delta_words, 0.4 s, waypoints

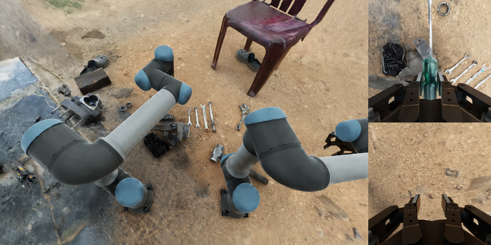R 738 810 320, 0 100 -1, 54 0 -84, 36. L -68 768 598, 0 100 1, 66 0 75, 22. Camera 1072, 2 87 50, 100 -2 0

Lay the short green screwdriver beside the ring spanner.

R right 0 open 1 L right 162 down 38 away 16 cw 27 close 22
